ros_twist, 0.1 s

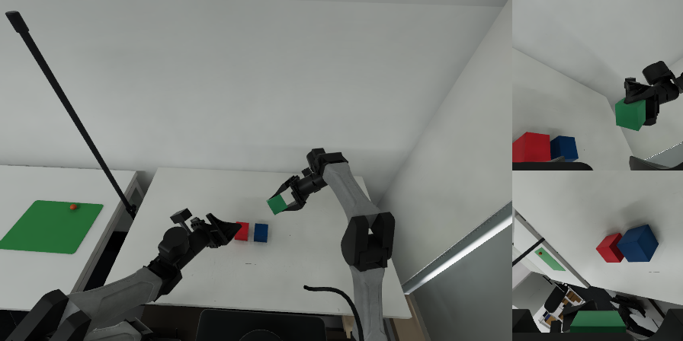R 392 -60 203, -8 75 -66, -61 -56 -56, 45. L 308 77 176, 82 -57 -10, -32 -58 75, 74. Camera -85 -8 853, 69 2 -72, 5 -100 2

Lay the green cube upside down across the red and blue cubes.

right_twist: {linear: {x: -0.021, y: 0.085, z: 0.036}, angular: {x: 0.31, y: 0.17, z: 0.04}}
right_gripper: {position: 0.000}
left_twist: {linear: {x: 0.018, y: -0.015, z: 0.053}, angular: {x: -0.31, y: -0.22, z: -0.04}}
left_gripper: {position: 0.074}
